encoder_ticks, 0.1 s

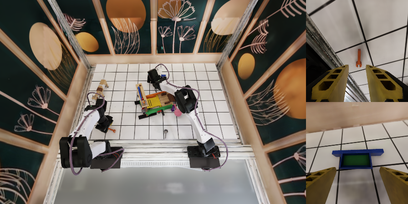R joints 35 143 113 -13 27 29, 571 -23 48, 78 -4 -62, -10 -99 -6, 92. L joints 1 65 37 -62 0 -67, 151 308 59, -1 0 -100, 93 -37 -1, 34. Camera -182 3 951, 51 1 -86, -1 -100 -1
2442,3678,3328,1896,2357,2376,92,2062,2788,2470,1337,2047,1283,34

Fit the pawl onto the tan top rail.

2444,3677,3325,1894,2357,2376,93,2033,2801,2446,1396,2040,1257,34
